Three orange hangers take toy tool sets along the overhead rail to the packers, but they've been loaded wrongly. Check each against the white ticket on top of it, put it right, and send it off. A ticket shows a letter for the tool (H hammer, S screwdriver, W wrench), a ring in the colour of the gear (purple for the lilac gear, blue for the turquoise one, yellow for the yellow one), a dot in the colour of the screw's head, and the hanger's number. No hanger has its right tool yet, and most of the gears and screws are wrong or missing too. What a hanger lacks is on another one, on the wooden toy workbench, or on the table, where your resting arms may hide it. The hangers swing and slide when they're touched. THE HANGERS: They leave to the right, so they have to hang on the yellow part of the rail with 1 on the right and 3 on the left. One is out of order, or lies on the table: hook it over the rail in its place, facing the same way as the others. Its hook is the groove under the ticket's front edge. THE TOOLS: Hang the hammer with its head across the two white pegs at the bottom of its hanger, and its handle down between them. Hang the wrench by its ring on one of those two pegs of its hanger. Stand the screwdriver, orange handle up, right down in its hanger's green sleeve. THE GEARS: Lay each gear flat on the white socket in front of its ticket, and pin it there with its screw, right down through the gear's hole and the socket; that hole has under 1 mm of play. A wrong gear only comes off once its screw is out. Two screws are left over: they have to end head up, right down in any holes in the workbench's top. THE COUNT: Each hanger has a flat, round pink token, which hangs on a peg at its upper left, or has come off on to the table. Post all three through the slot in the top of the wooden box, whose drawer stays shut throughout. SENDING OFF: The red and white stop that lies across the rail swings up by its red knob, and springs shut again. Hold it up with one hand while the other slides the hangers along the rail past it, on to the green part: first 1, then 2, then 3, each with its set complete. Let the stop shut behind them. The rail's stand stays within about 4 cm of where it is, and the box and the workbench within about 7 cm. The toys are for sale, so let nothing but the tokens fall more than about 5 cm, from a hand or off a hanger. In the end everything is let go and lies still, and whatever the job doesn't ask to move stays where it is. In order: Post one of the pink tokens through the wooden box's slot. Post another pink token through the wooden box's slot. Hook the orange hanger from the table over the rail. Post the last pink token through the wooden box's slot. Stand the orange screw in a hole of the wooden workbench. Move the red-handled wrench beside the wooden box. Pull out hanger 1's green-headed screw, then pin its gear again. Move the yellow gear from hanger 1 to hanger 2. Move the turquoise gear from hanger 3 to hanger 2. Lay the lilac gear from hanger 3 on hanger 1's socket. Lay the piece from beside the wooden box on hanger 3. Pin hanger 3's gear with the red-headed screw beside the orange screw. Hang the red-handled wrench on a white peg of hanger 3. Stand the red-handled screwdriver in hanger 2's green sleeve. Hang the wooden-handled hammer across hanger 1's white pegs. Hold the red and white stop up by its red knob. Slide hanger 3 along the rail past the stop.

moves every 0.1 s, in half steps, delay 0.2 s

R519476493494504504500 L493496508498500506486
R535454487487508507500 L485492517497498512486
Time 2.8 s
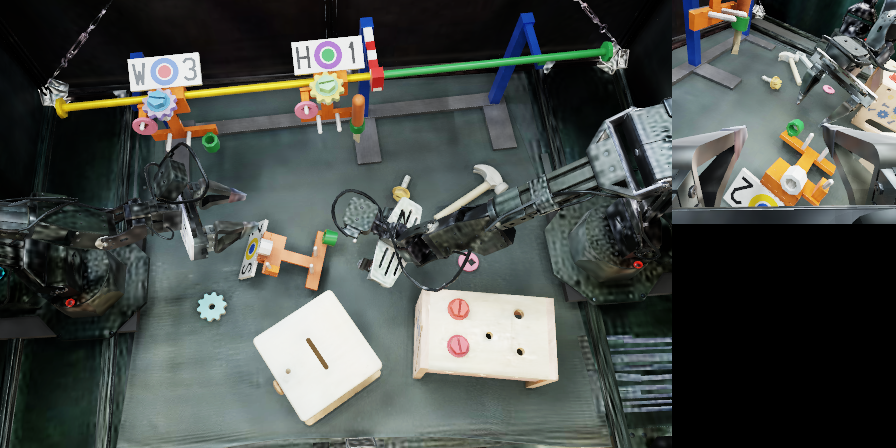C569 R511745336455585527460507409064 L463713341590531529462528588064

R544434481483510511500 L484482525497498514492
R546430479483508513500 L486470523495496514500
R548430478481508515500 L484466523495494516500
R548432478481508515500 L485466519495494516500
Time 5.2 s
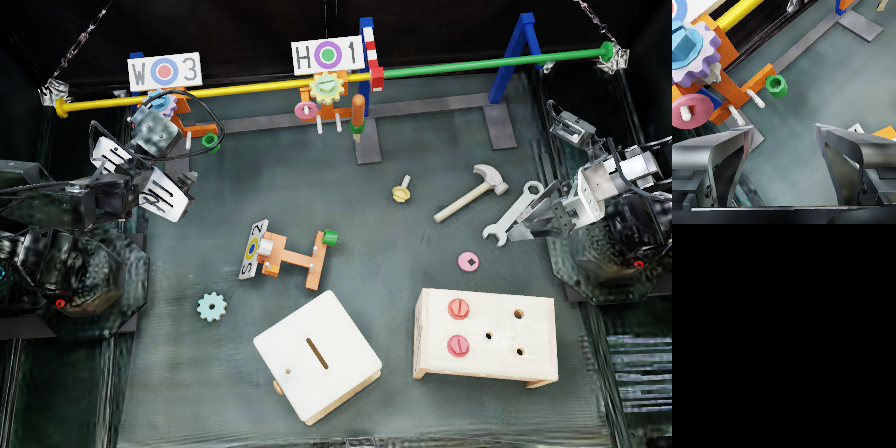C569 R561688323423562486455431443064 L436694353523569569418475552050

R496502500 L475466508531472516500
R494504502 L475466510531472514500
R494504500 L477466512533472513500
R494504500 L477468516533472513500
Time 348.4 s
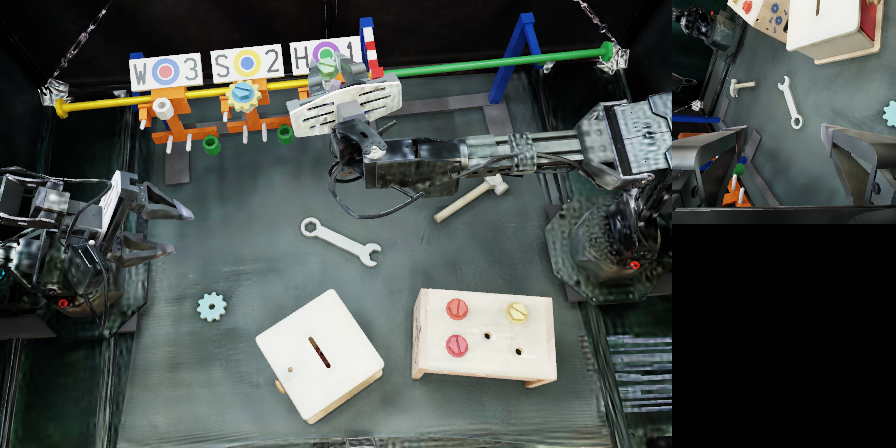C569 R494665379473532591596502528025 L443689322580560499553429546061

R498504500 L504516496
L504516496
L504516496
L504516496
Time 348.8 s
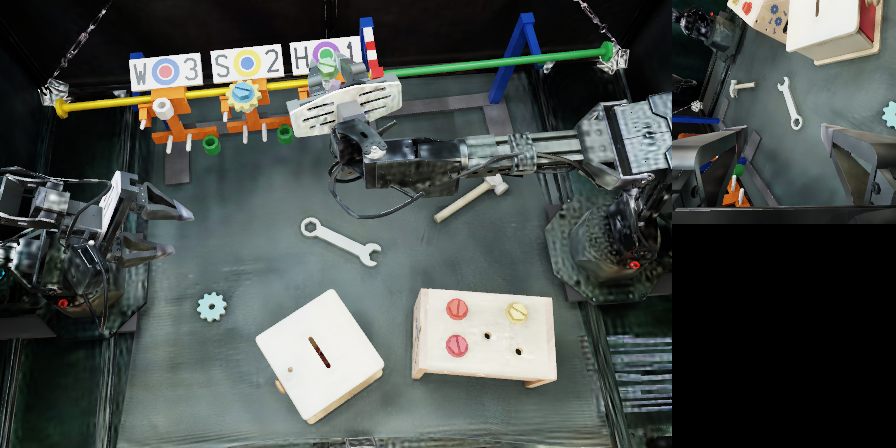C569 R494665379473532591596502528025 L443689322580560499553429546061

R498504500 L504516496
R498504500 L504516494
L504518494
L504518494
L504516496
L504518496498500506500
L502516494
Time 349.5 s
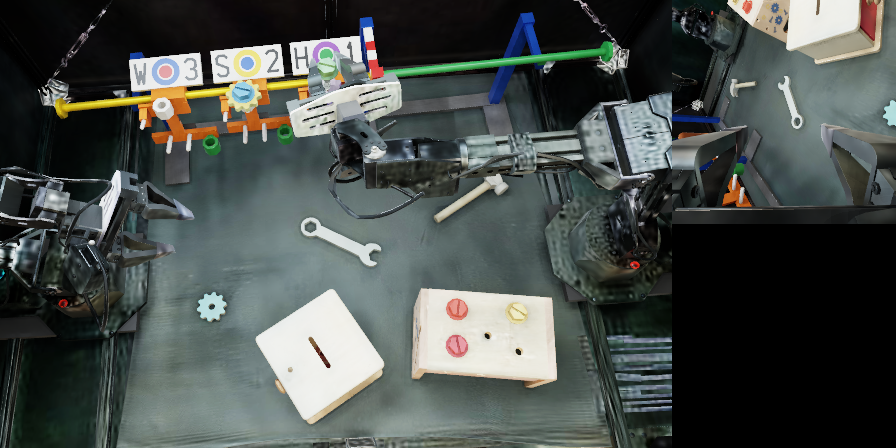C569 R493665379472532591596502528025 L443689322580560499553429546061

L504518494
L504516494
L502516494496500504500
R500504502 L502516494496500504500
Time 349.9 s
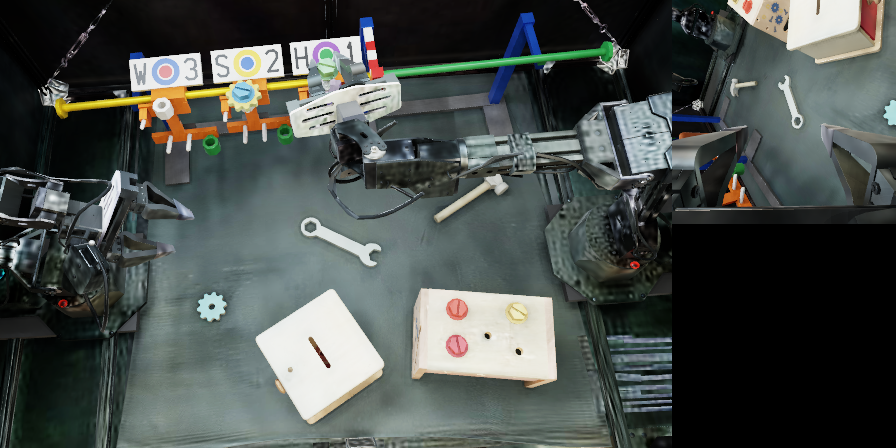C569 R493665379472532591596502528025 L443689322580560500553429545061

R500504500 L504518496
R498504500 L504518494496500506500
L502518496498500506500
L502518496498500506500
L504518498498500506500
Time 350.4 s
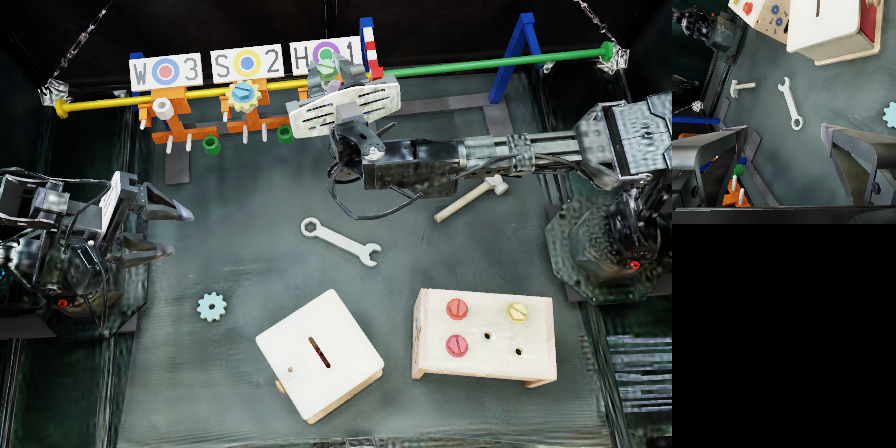C569 R493666379473532591596502528025 L443689321581559499553429546061

L504518496498500506500
L504518498498498506500
L502516496498500506500
L504518494496500506500
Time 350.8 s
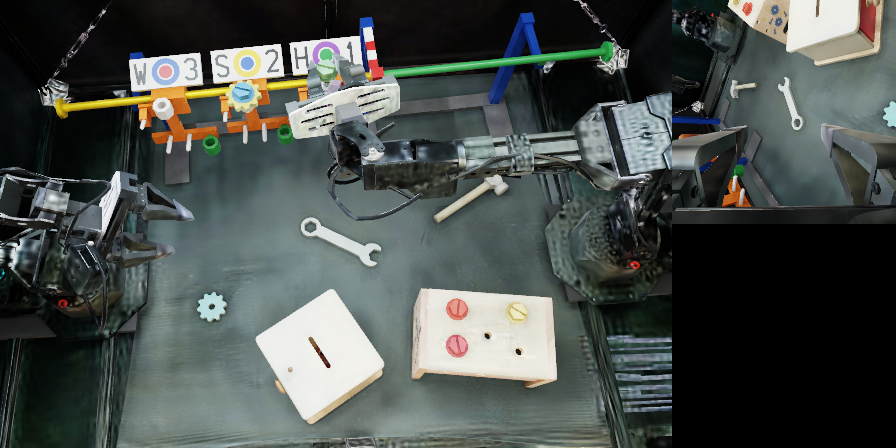C569 R493666379473532591596502528025 L443689322581559500553428545061

L504518494496500506500
L504516494498500506500
L504516496
L504516494496500506500
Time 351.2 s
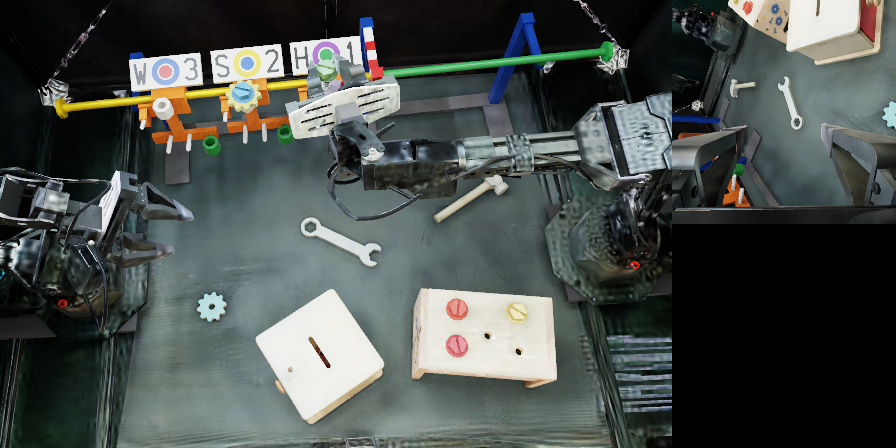C569 R493666379473532591596502528025 L443689322580559499553429546061

L504516494496500506500
L504516494498500506500
L504518496
L504518494498502506500
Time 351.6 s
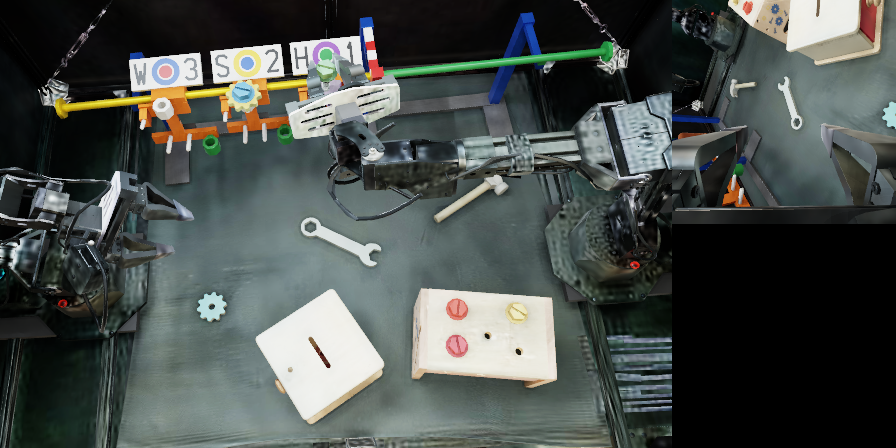C569 R493666379473532591596502528025 L443689322580559500553429546061

L504516494496502506500
L504516496496500506500
L504516498496498506500
L504518498
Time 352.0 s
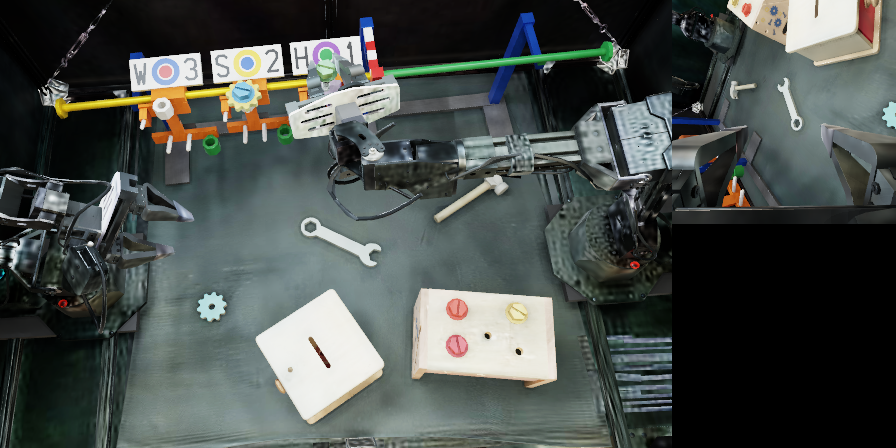C569 R493666379473532591596502528025 L443689321580559499553429546061

L504518498498498506500
L504518498
L504516496
L504516494
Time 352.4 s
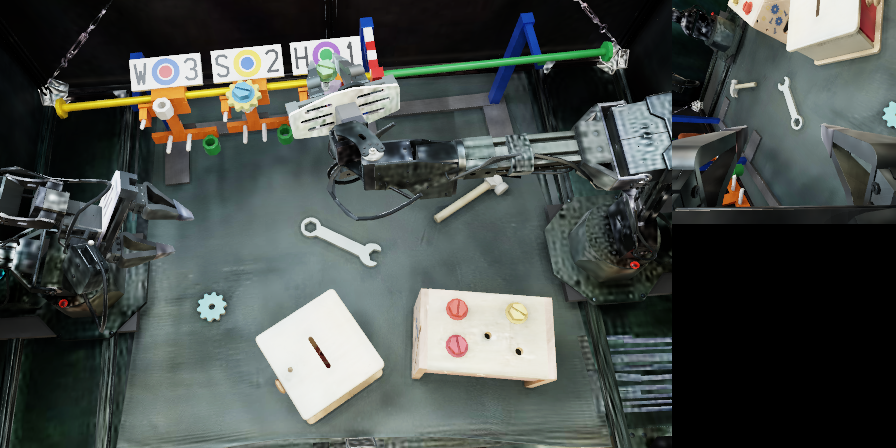C569 R493666379473532591596502528025 L443689322580559500553429546061

L505516492498502506500
L504516494496500506500
R500504502 L504516494
R500508504 L504516494
R500514502 L504516494
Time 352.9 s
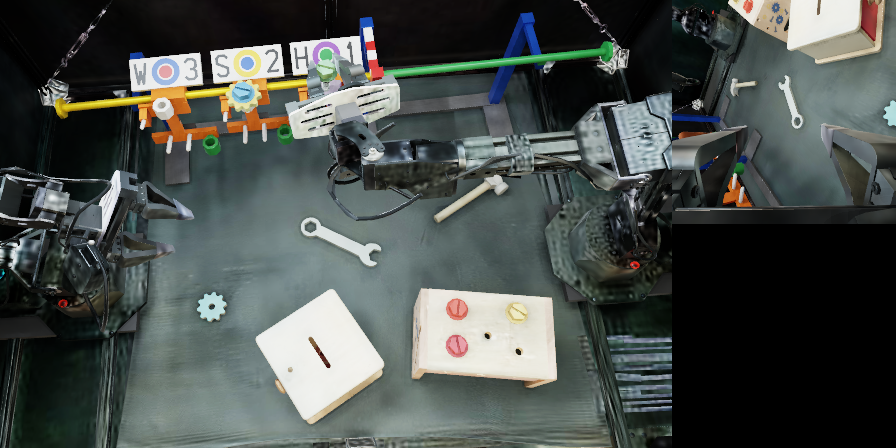C569 R493666379473532591596502528025 L443689322580559499553429546061

R498520502 L504516494
R502522504 L504516494
R502518502 L504516494498500506500
R502514504 L504518494498500506500
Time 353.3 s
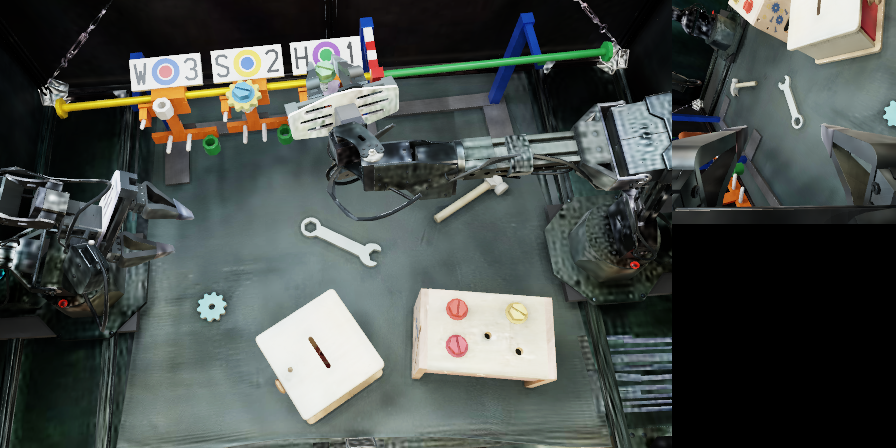C569 R493667379472532591596503529025 L443689322580559500553429546061

R502510502 L502518494498502506500
R500512502 L502516494496502506500
R502510504 L504518494496500506500
R502510502 L504516498496498506500
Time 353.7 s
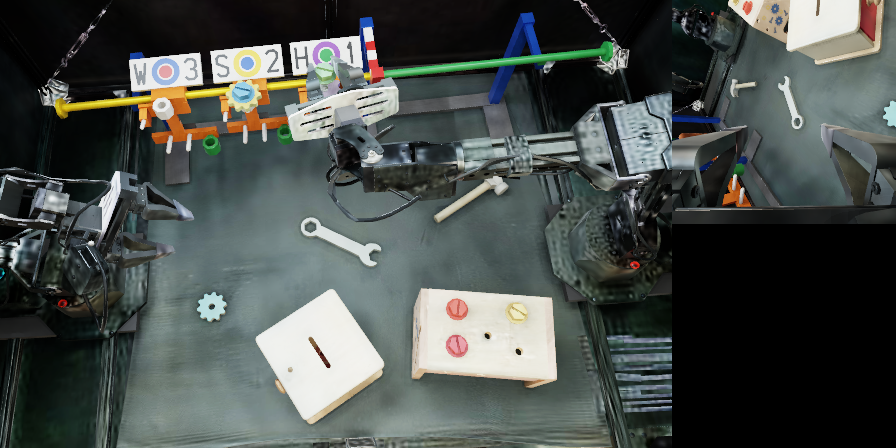C569 R493668379472532591596503529025 L443689321580559499554429545061

R502508504 L504516496498500506500
R502508502 L504516494
R502508502 L504516496
R502506500 L504516494496500506500
